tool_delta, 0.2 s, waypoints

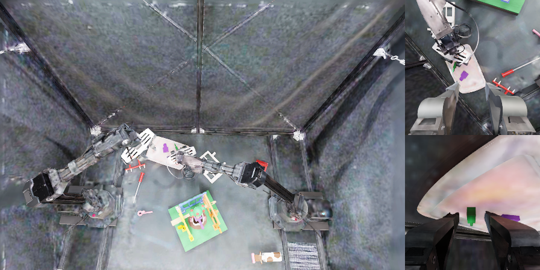R -105 1231 504, -26 82 52, -90 -1 -43, 32. L -197 945 374, 23 97 13, -66 25 -71, 38. Camera 1249, 3 90 44, 100 -3 0

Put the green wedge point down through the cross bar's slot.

R500500500500500500497 L500500500500500500501
